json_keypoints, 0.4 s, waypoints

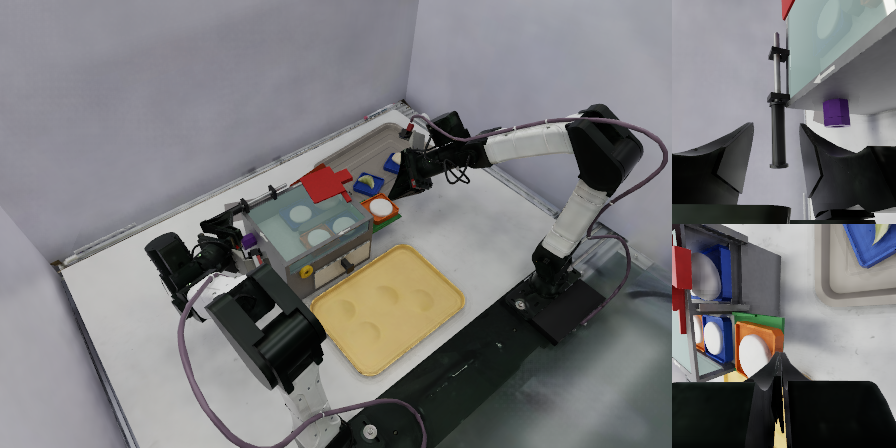R 372 -162 123, 60 52 -60, 2 -77 -64, 0. L 456 222 192, 39 -91 -14, -31 1 -95, 50. Camera -154 415 903, 52 -39 -76, -61 -80 0
{"right": {"points": [299.8, -224.9, 195.3, 371.8, -154.5, 129.3, 372.2, -169.8, 116.5]}, "left": {"points": [409.1, 331.1, 208.0, 445.0, 222.2, 158.1, 467.1, 221.6, 224.9]}}

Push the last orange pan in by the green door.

{"right": {"points": [297.3, -212.5, 195.4, 365.3, -138.3, 129.3, 366.4, -153.5, 116.3]}, "left": {"points": [409.2, 331.1, 208.0, 445.0, 222.2, 158.1, 467.1, 221.5, 224.8]}}
